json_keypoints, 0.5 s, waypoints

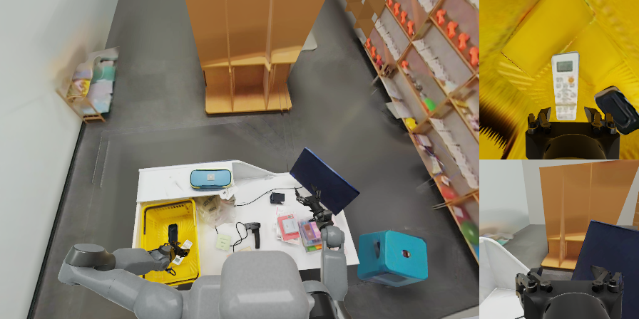R 528 -336 282, 92 25 -29, 26 -97 -2, 89. L 270 326 49, 30 -18 -94, 54 84 1, 66. Camera 50 -5 1488, 47 0 -88, -2 -100 -2
{"right": {"points": [416.9, -366.1, 316.9, 513.4, -282.7, 283.4, 541.9, -388.3, 281.2]}, "left": {"points": [234.4, 347.6, 161.3, 292.9, 362.2, 49.0, 246.7, 289.6, 48.4]}}

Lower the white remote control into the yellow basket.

{"left": {"points": [228.0, 345.9, 242.7, 280.4, 367.0, 127.3, 239.3, 285.2, 130.0]}}
